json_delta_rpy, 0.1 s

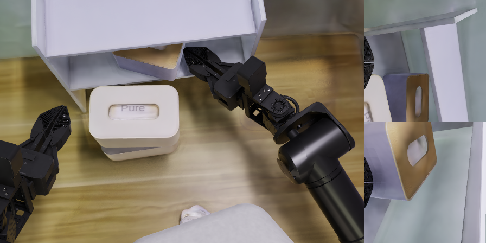R 544 -24 211, 72 63 -28, 66 -75 1, 0. L 397 223 317, 85 -31 -42, -34 -94 0, 0. Camera 140 19 1124, 26 -2 -96, -8 -100 0

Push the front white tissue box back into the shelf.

{"right": {"position": {"x": 6.6, "y": 5.7, "z": 0.7}, "rotation": {"roll": 0.0, "pitch": -0.1, "yaw": -1.0}}}
